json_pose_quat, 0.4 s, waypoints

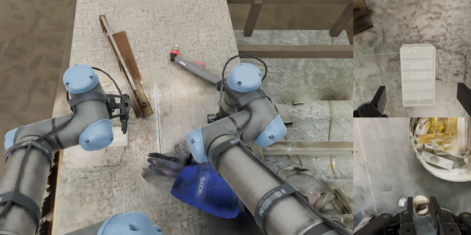R 422 -176 77, 0 0 -100, -1 -100 0, 24. L 416 209 86, 0 0 -100, -100 -4 0, 87. Camera 54 -9 944, 43 -1 -90, 0 -100 1
{"right": {"position": [0.422, -0.176, 0.077], "rotation": [0.002, 1.000, -0.007, -0.001], "gripper": 0.024}, "left": {"position": [0.416, 0.209, 0.086], "rotation": [0.000, 0.722, -0.692, 0.002], "gripper": 0.087}}

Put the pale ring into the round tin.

{"right": {"position": [0.423, -0.175, 0.102], "rotation": [0.001, 1.000, -0.007, -0.001], "gripper": 0.000}}
